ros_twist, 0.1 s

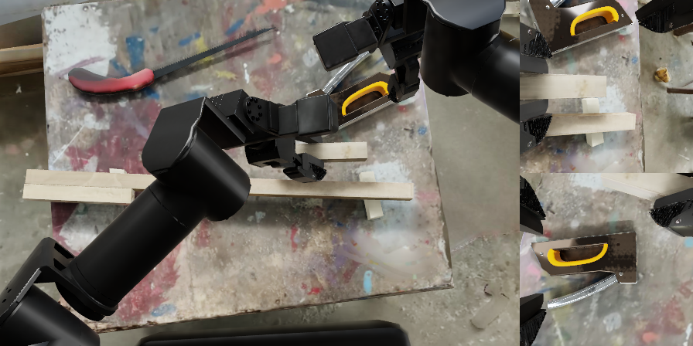R 542 -200 103, 0 0 -100, 95 32 0, 65. L 417 -90 83, -2 -57 -82, -100 3 0, 27. Camera 200 16 1018, 20 -1 -98, -7 -100 0

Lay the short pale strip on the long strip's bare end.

right_twist: {linear: {x: 0.000, y: 0.000, z: 0.000}, angular: {x: 0.00, y: 0.00, z: 0.00}}
right_gripper: {position: 0.065}
left_twist: {linear: {x: -0.085, y: -0.151, z: 0.027}, angular: {x: -0.04, y: -0.02, z: -0.21}}
left_gripper: {position: 0.000}
